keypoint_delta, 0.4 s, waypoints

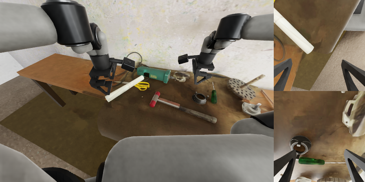R 293 312 395, 2 100 3, 30 -3 95, 88. L -121 258 292, 0 100 3, 0 3 -100, 89. Base. Camera 411, -2 72 70, 100 3 0

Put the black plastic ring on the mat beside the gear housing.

R520497437492497490496503499 L500500500
